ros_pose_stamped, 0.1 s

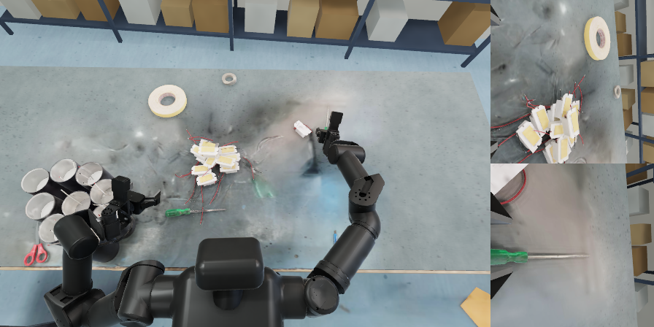R 707 -425 52, 74 -13 -66, -17 -98 0, 48. L 358 321 201, 77 -24 -58, -29 -96 2, 107. Camera 16 -32 1132, 43 -1 -90, 1 -100 1
right_pose: {position: {x: 0.7074, y: -0.4249, z: 0.0522}, orientation: {x: 0.908, y: -0.079, z: 0.410, w: 0.035}}
right_gripper: {position: 0.0476}
left_pose: {position: {x: 0.3584, y: 0.3207, z: 0.2008}, orientation: {x: 0.881, y: -0.123, z: 0.450, w: 0.076}}
left_gripper: {position: 0.1066}

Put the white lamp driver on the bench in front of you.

right_pose: {position: {x: 0.7111, y: -0.3804, z: 0.0770}, orientation: {x: 0.892, y: 0.012, z: 0.451, w: -0.014}}
right_gripper: {position: 0.0882}
